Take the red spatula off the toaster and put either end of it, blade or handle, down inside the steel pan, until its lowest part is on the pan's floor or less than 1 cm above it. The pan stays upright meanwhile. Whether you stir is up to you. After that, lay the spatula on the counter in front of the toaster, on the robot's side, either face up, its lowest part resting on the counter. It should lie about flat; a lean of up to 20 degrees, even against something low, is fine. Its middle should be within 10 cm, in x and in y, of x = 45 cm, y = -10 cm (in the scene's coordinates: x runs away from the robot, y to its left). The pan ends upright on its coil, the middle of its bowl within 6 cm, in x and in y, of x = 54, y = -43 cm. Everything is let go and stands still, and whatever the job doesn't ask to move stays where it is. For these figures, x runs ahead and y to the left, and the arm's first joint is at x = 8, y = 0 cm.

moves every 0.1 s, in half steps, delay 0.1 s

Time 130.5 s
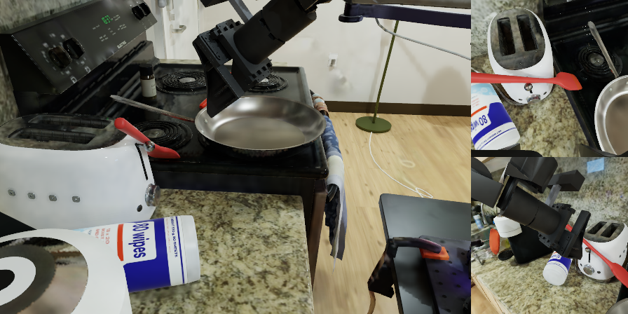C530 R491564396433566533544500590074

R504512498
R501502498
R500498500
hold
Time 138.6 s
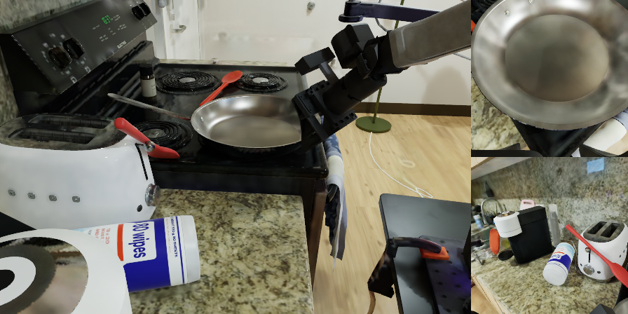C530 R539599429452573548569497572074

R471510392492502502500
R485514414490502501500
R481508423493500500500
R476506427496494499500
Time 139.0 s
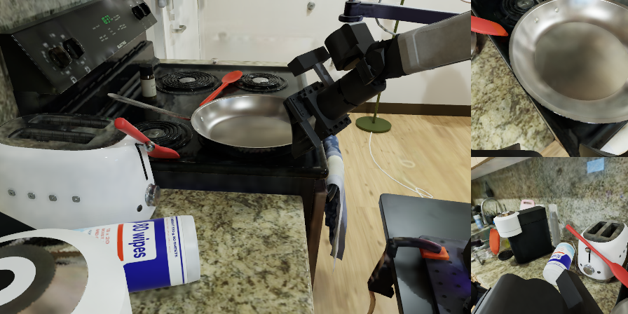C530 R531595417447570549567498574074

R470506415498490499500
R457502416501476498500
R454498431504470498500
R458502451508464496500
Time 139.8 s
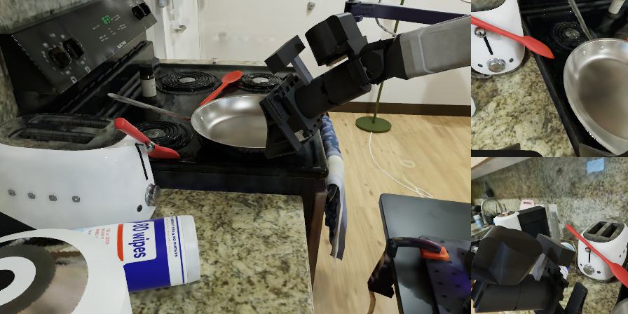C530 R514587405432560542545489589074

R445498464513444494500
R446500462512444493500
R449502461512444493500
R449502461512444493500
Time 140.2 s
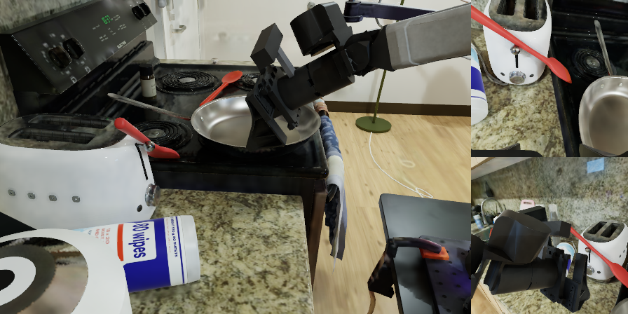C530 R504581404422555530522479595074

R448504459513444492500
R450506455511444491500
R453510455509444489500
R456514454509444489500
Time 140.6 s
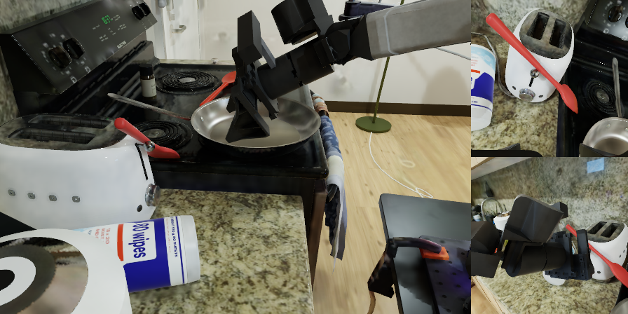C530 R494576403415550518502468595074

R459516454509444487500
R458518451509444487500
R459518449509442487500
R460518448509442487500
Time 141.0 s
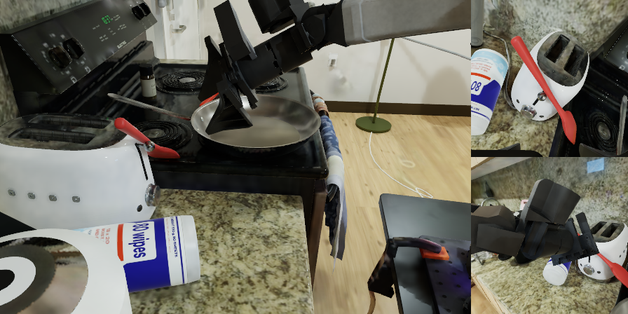C530 R483571402412548503480457588074

R462520449507444486500
R465522448507444486500
R472526448504448486500
R487532451500458486500
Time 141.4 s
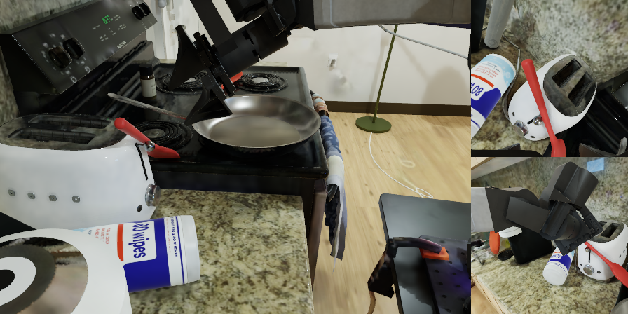C530 R472565400413548485458445572074

R496538452497464483500
R501538455495468482500
R499536458494472484500
R505538460492476483500
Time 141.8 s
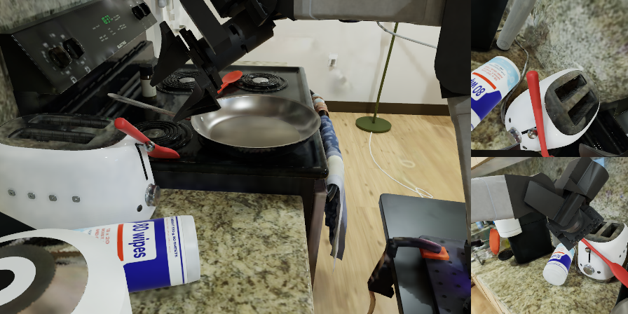C530 R467564398416549476448441562074

R509540461492480483500
R508540462489480483500
R507538464491482485500
R506538466489482483500
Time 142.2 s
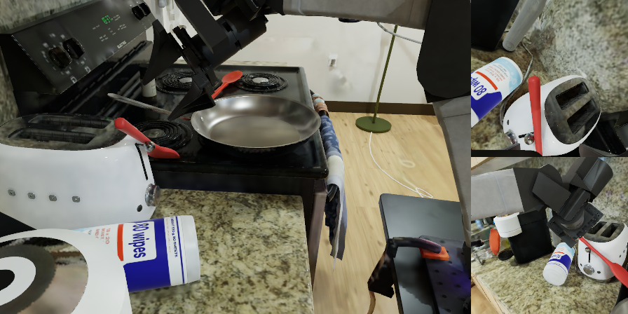C530 R464562397419550471443439554074

R509538465489484483500
R512540467488486485500
R516542468487490484500
R518542469487492484500
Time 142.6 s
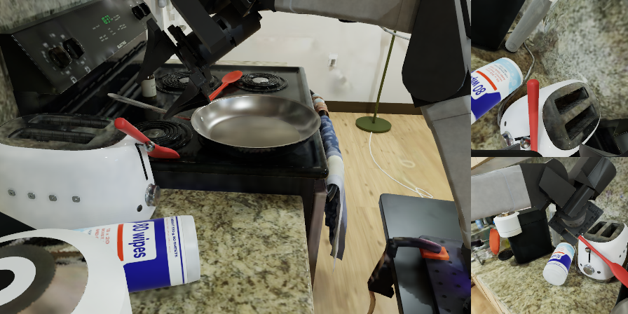C530 R463562396420551468440438550074

R517540471487492484500
R516540472485494486500
R513538473485494486500
R514536476487496487500
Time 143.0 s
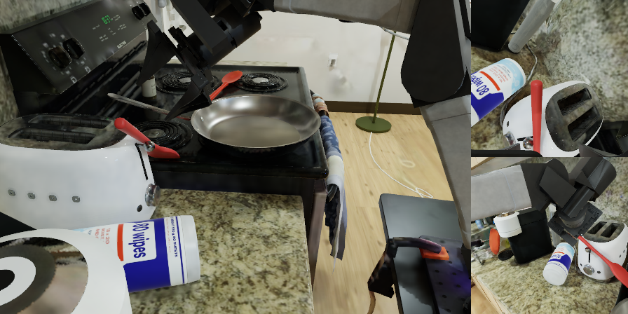C530 R463563395421552466439439550074

R513532480489496488500
R510524488492498490500
R509516494494500494500
R504510498
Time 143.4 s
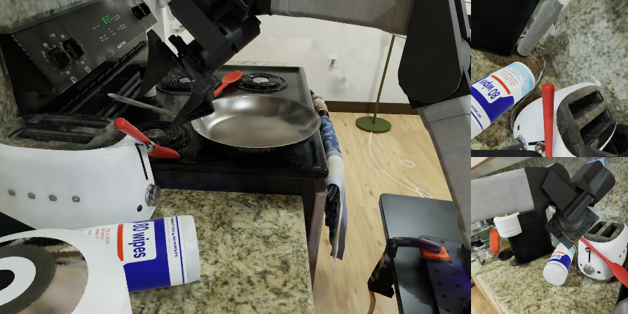C530 R465566393425554462435444551074

hold
R499496502
R498492503
R498492503
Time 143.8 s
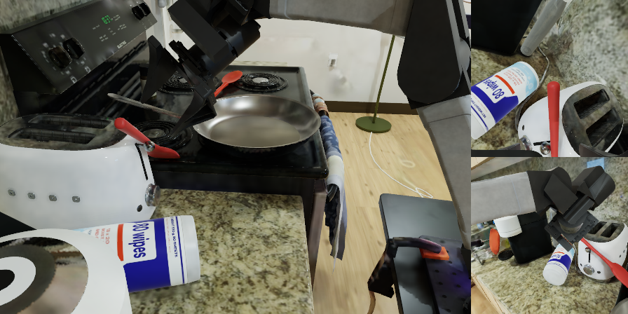C530 R465568392426554461434446552074

R498492503
R498492503
R498492503
R498492503
R498492503
R498494503
R499494502
R499494502
R502494501
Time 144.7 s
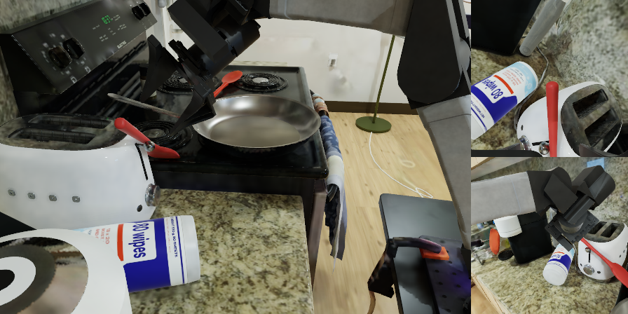C530 R465568392425554462434446552074

R502496501
R502496501
R502496501
R492500497
R486506493
R471516486
R462526477
R469530482
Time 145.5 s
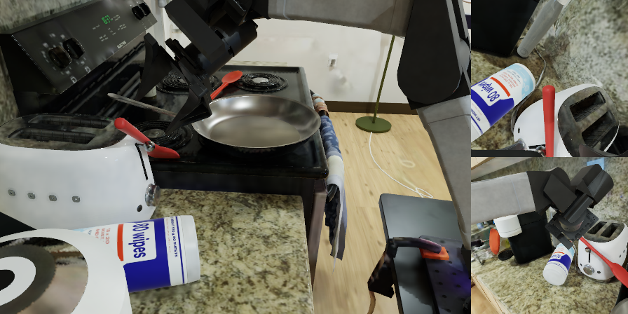C530 R463567392424553462435444552074

R472542489
R476546496499504494500
R477550499499504494500
R479554498498504492500
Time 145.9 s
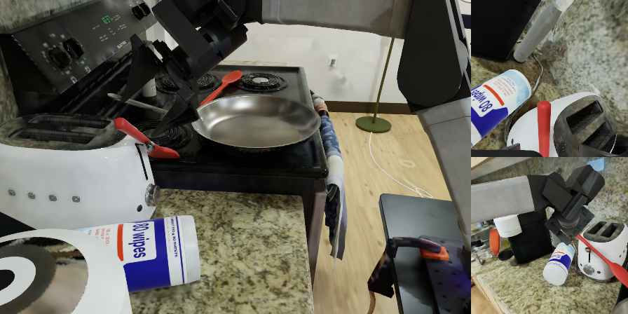C530 R458566388423551462436442550074

R482550498498502492500
R482548498498502492500
R485548497498502492500
R487546498498502492500
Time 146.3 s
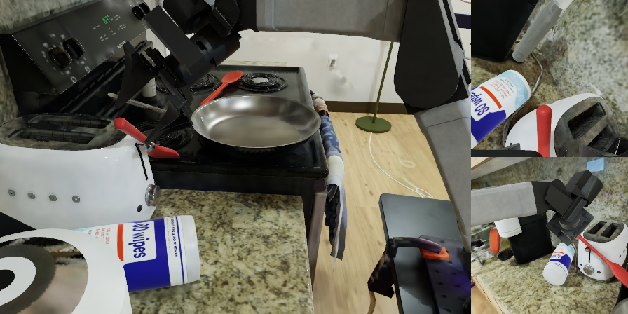C530 R456569387423551462436442550074

R488544497498502492500
R489546498498502492500
R491546499498504492500
R493546500497502491500
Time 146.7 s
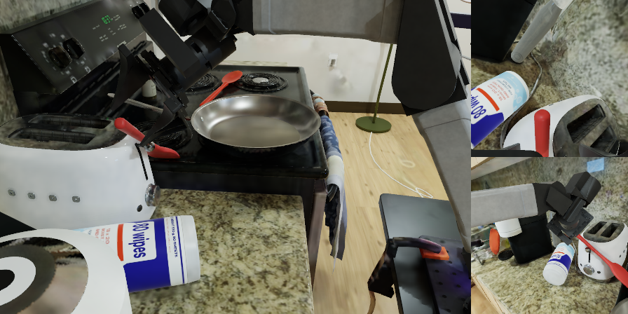C530 R454569387423551462436441550074

R496546502498502489500
R496540502497502491500
R499536502498502492500
R499532502498502492500
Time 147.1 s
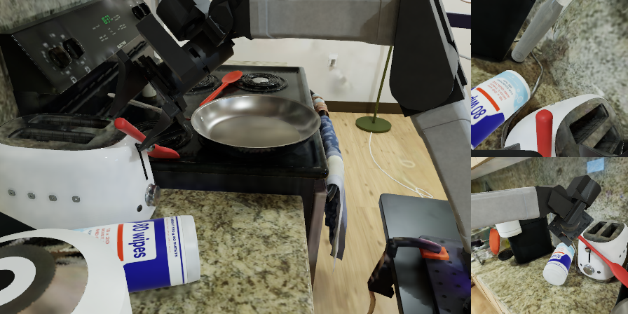C530 R453571387423551462436442551074

R499528502500502493500
R498524499499500494500
R501516498
R503506499
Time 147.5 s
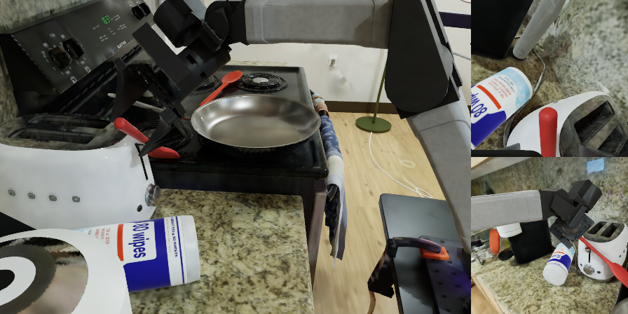C530 R453574387424553462435444551074

R503502499
hold
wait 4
R503500499500500500460
R503500499500500500460
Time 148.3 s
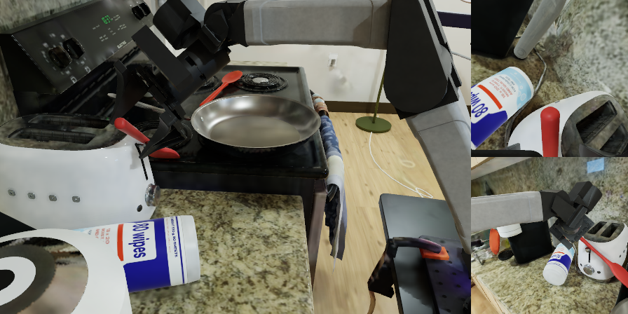C530 R453575387425554462435444551074

R503498499500500500460
R500492500502500501461
R500492500502500501482
R500492500500500500489
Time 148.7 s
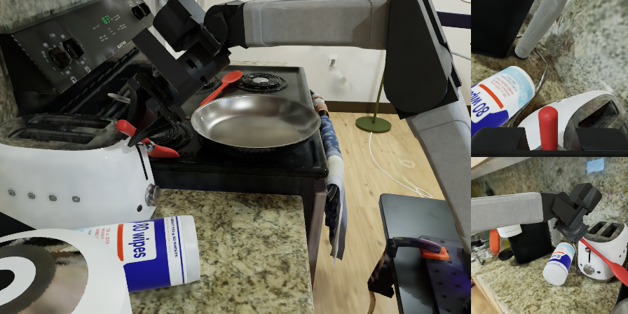C530 R453576387425554462434445551011

R500492500500500500491
R500492500500500500491
R500492500500500500491
R501490503
R501488506
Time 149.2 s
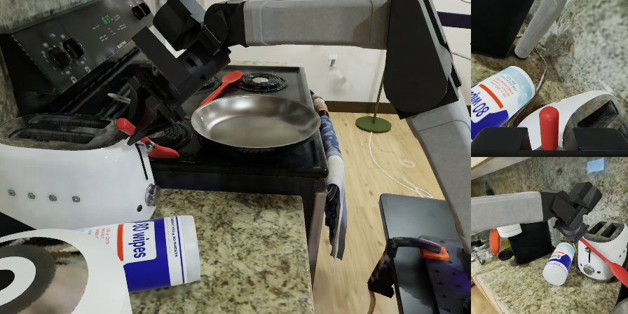C530 R453575387425554462434445551009

R501482510
R499480516
R497472519505500503492
R497466519509500504492
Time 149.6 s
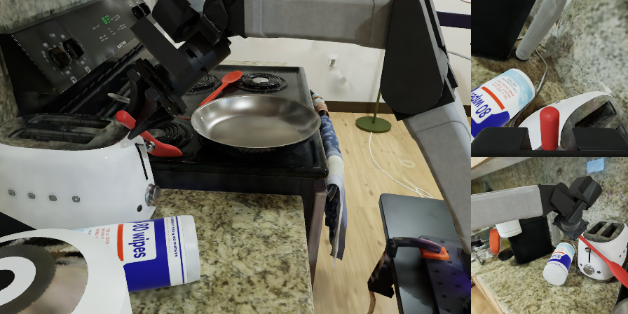C530 R454572386426555462433446552009

R500468514519502500492
R498474511527504499492
R498480503535506497492
R498478496541506496492
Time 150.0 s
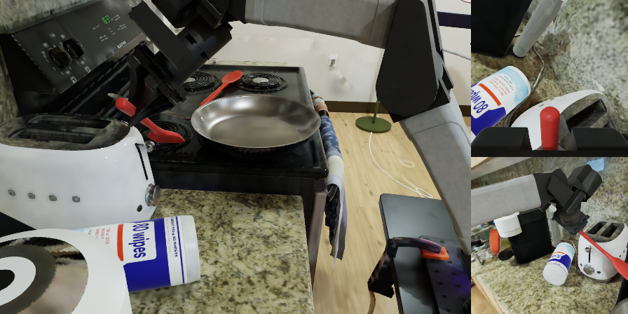C530 R455568388426558466433444550009

R496466488540504500492
R499456490538504504492
R503452499533504508492
R502452511528504509492
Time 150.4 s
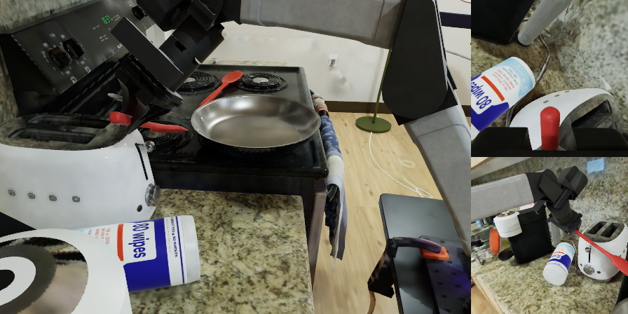C530 R454569384430567476430442542009

R498460513523504508492
R498466511518502509492
R496466507515500510492
R496464502512498510492
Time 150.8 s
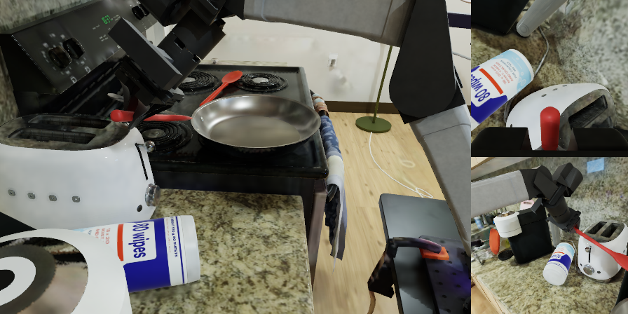C530 R455568386430569482430440539009

R494464501511498512492
R494464501509498511492
R494466501509498511492
R492472502508498510492
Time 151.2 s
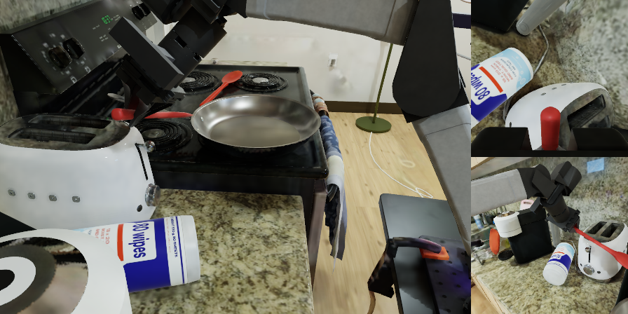C530 R455566386430569483431438538009

R493482503504500508492
R494496501
R497506501
R499510502
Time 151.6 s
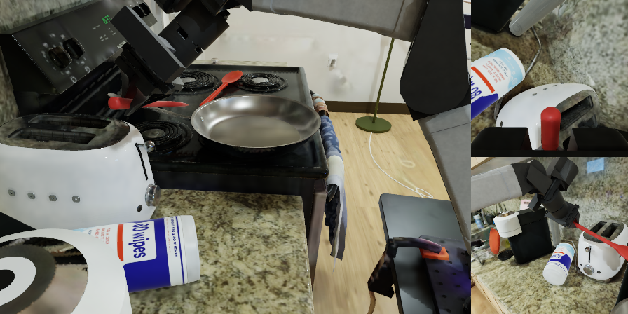C530 R454562386426566485434434535009

R500508500
R500506500
R500506500
R500506500
R500506500
R500506500
R500506500
R500506500
R500506500
R500506500
R500506500
R500506500
R500506500
R500504500
R500504500
R508504513498506499492
R517504525498510499492
R535504549498522499492
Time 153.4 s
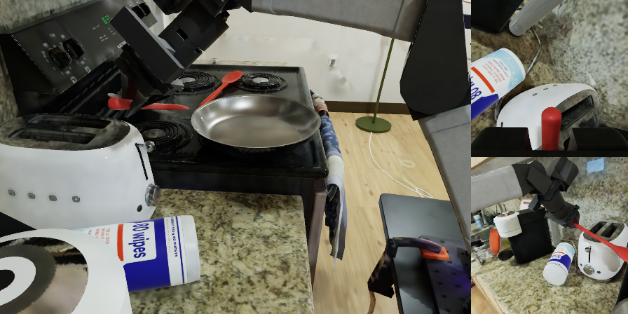C530 R454563386427566485433435537009

R546494569499532502492
R558476591501540506492
R561454600505544511492
R549442585507538514492
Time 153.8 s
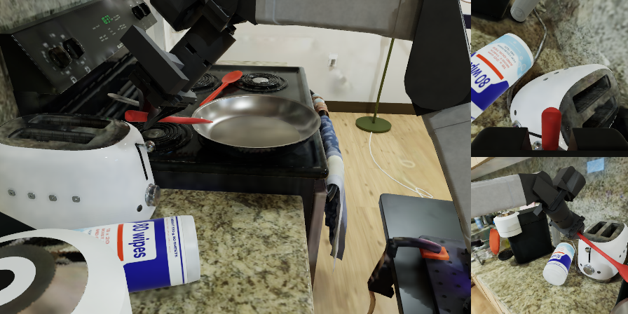C530 R461571394429570491435441548009

R546454576507534514492
R546472571503532514492
R546486571500530512492
R545502570497528512492
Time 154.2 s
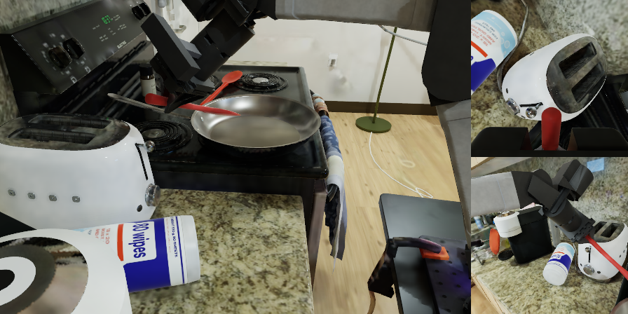C530 R468570404427568503446439558009

R536504562497522515492
R526500544499516516492
R515492532499510516492
R506482523500504519492
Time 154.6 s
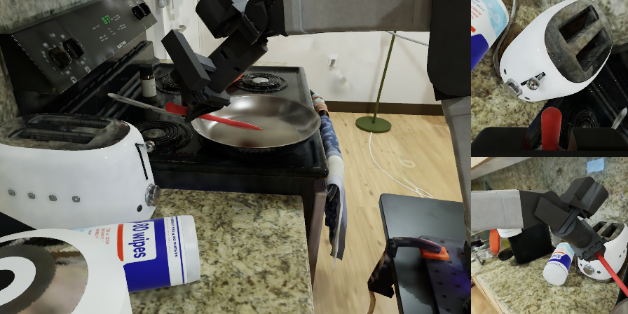C530 R475578413428569509453443567009

R504476519501502520492
R503470517502500518492
R506474513502500516492
R504480512500500512492
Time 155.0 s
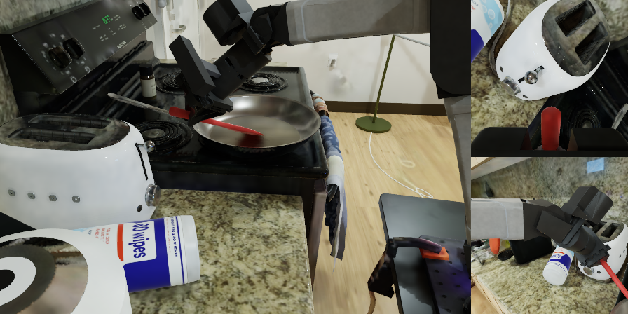C530 R475580415425566509456441568009

R508486510500500512492
R507486507499502509492
R509490508497502508492
R511490509497502508492
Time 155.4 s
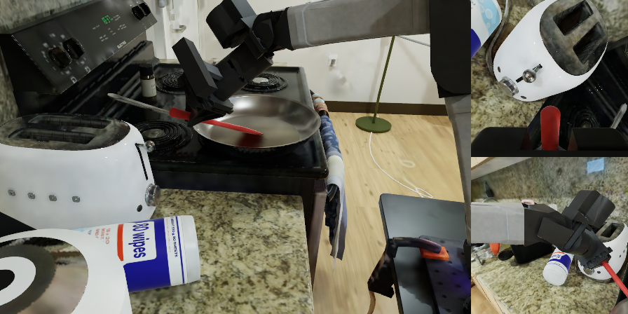C530 R475581415424564508458440568009

R511490509497502508492
R512492508497502508492
R513488506497502505492
R513486506
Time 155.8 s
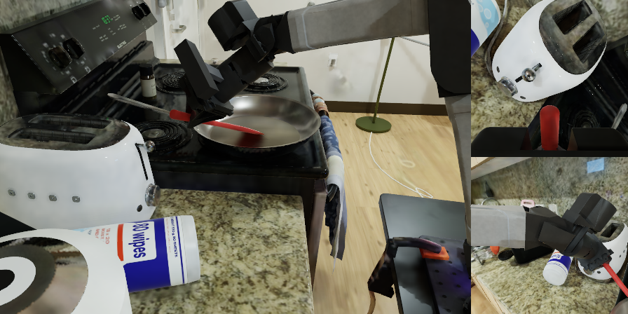C530 R475582416423563508458440568009

R513484506
R513484506
R513484506
R511486505
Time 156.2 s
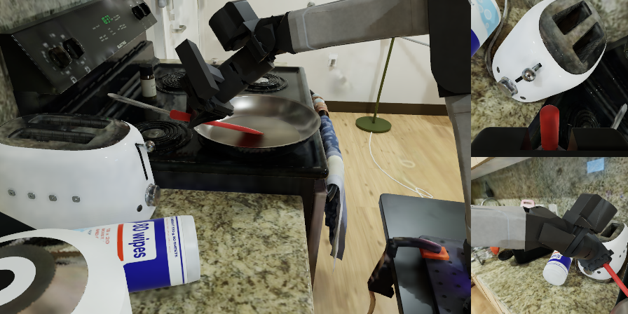C530 R475582416422562507459440569009

R508488503
R502492497
R500494493
R497494493
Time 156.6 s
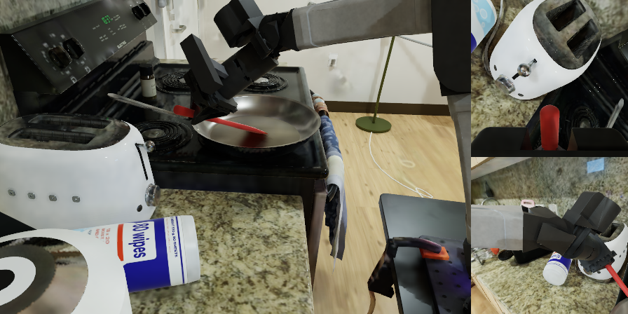C530 R476581418422562508461441570009

R497496493
R496498495
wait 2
R500502500
R500506500
R499510502
R499512502
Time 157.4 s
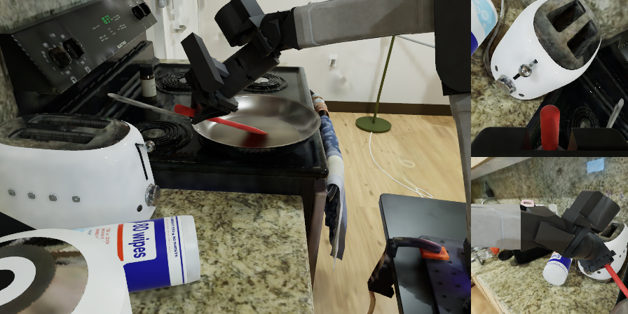C530 R477580417422562508461441570009

R498512503
R498514503
R496512502
R496510502
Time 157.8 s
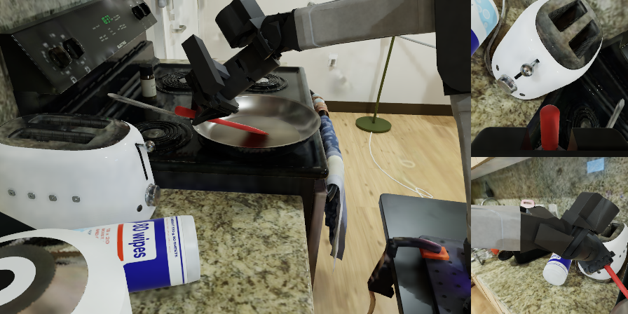C530 R477581417422562508460441570009

R496508502
R498508503
R498508503
R498508503
R498506503
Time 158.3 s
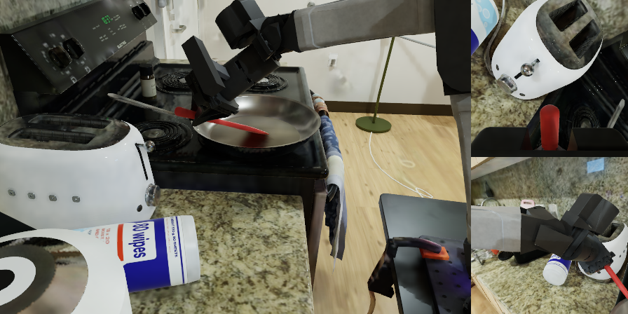C530 R477581417422561508461440570009

R498506503
R499506502
R499506502
R499506502
R499506502
R499506502
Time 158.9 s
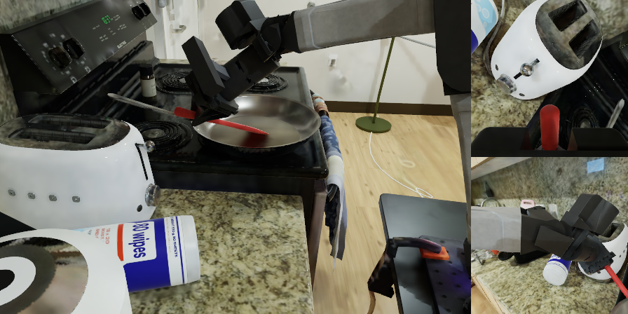C530 R477581417421561508461440570009

R499506502
R499506502
R499506502
R499506502
R499506502
R500506500
R500506500
R500506500
R502504501
R502504501
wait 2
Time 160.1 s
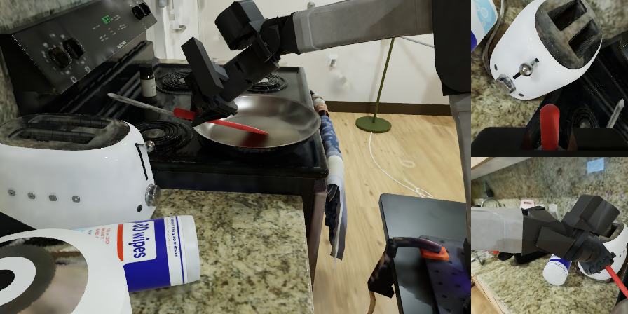C530 R476582418421561508461440570009

hold
R502492489505498496492
R505484482512496493492
R510468463520494487492
R512448446531490482492
R521438425537484484492
R529426416541480489492
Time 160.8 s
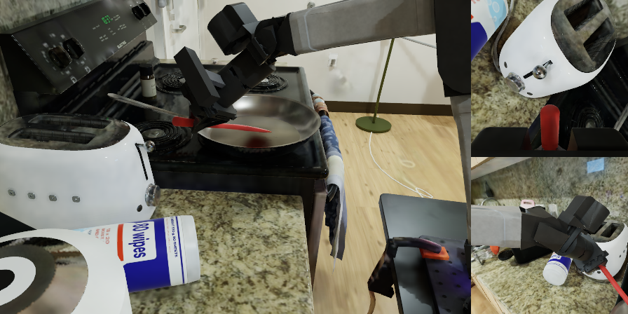C530 R477583412426567510454440565009

R535428425540480493492
R539448430537480495492
R539466430531480497492
R539480423527478499492
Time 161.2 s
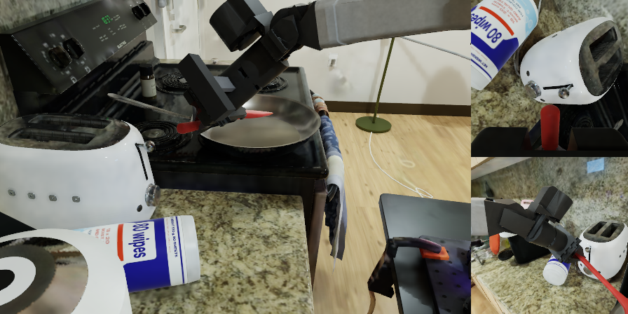C530 R481578399429570511444435551009

R525474444524482504492
R519468446523480508492
R516464443523480513492
R522470431523476513492
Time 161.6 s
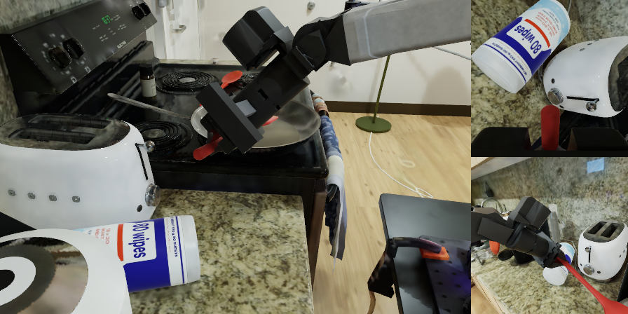C530 R487582387432573509436435542009

R516466443520480513492
R513468444520480513492
R514470442522480514492
R521478428523476513492
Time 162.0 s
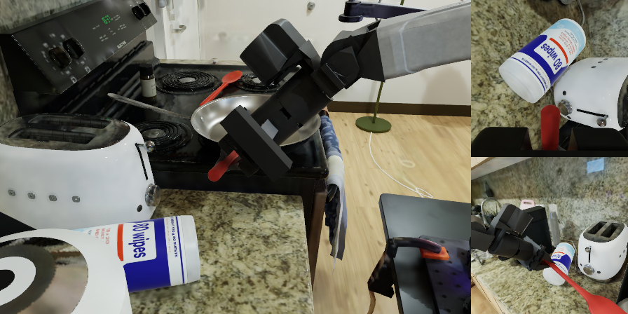C530 R491583378431572505433434533009

R516474443518480512492
R514474447518482512492
R515478445518482512492
R523490429519478510492
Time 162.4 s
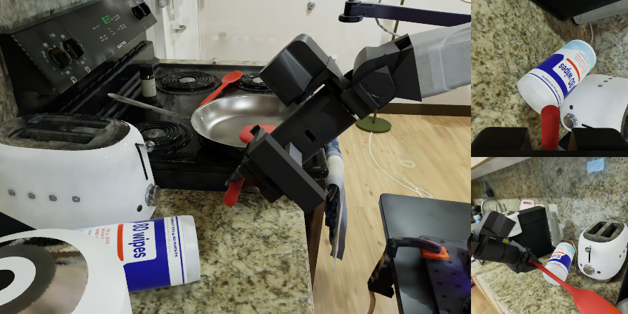C530 R495585366430572502430432521009

R519486446517482511492
R515496455516484508492
R512506460516486508492
R515522448516484505492
